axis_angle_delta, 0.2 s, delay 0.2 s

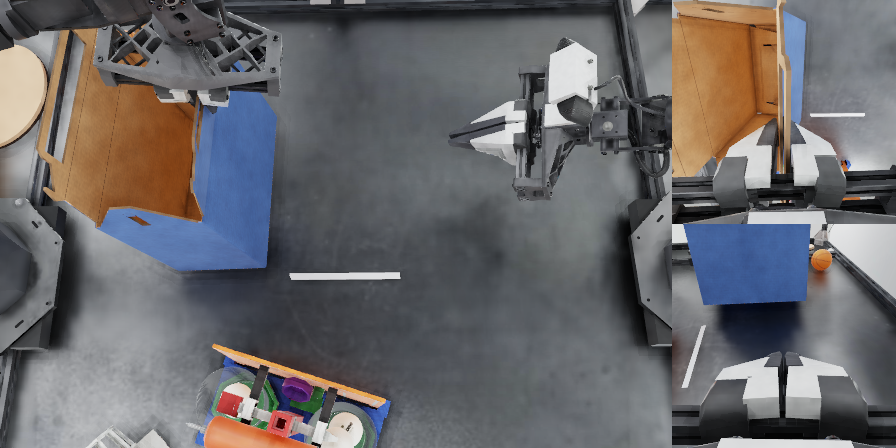R 144 -139 120, 12 91 -40, 99 -14 0, 0. L 124 133 250, 7 9 -99, -3 -100 -9, 2. Camera -173 -7 781, 30 2 -95, 0 -100 -2

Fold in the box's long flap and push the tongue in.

right position: 0.0 0.0 0.0; rotation: -0.27 -0.89 -0.38 0.1
left position: 0.5 -1.2 -1.1; rotation: 0.97 -0.15 0.21 5.1; gripper: 0.0
